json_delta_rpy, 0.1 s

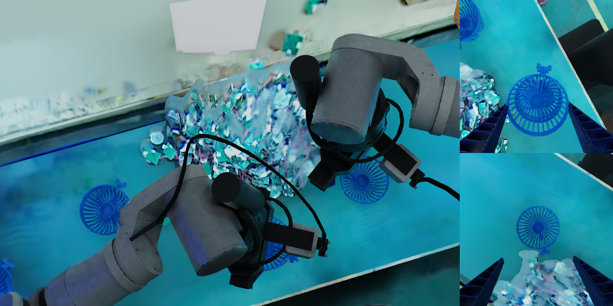R 314 -238 95, -22 -22 -95, -56 83 -6, 102. L 222 -60 88, -18 -34 -92, -89 46 0, 85. Camera 193 9 1024, 20 -6 -98, -28 -96 0

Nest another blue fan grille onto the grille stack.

{"right": {"position": {"x": -10.3, "y": -10.4, "z": -15.3}, "rotation": {"roll": 1.7, "pitch": -0.1, "yaw": 1.9}, "grip": 1.00}, "left": {"position": {"x": 0.3, "y": 0.7, "z": -6.0}, "grip": 0.70}}
